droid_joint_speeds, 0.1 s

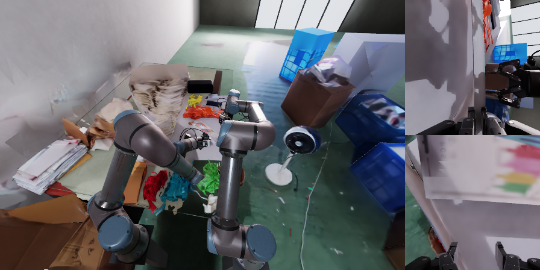R joints 84 -42 59 -99 -84 36, 769 -194 67, -12 11 -99, 66 75 1, 53. L joints 49 -53 121 -221 -90 91, 602 -74 123, 67 -59 -45, 33 -31 89, 10. Camera -129 -55 923, 69 3 -72, 5 -100 1

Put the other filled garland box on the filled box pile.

[-0.03, 0.07, -0.19, 0.12, 0.00, -0.03, 0.40, 0.00, -0.03, 0.02, -0.06, 0.00, 0.00, 1.00]
